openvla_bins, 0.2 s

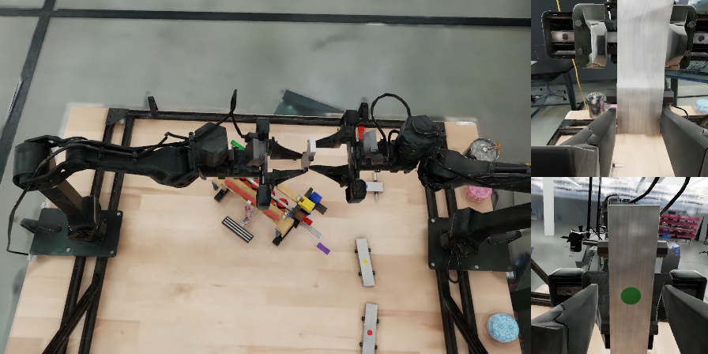R 95 -40 804, -100 0 -6, -2 -95 32, 42. L 69 -26 845, 100 1 6, 1 94 -33, 28. Camera 1070, 2 -42 -91

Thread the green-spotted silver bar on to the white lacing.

127 128 128 128 128 128 134 128 128 128 128 128 128 0
